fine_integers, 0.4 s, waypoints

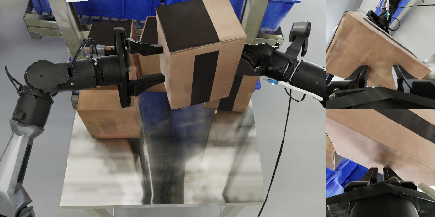R 394 -140 393, 52 85 -2, -38 25 89, 9. L 346 25 403, 31 -93 -21, -58 -1 -81, 46. Camera -33 -7 881, 50 4 -87, 1 -100 -3
39364,-13970,39332,683,18503,15841,895,34561,2527,40272,10227,-20903,18550,4551

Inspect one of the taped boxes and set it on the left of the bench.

40467,-9581,45913,1042,17620,17890,997,35420,4512,45749,10875,-19112,20445,4483
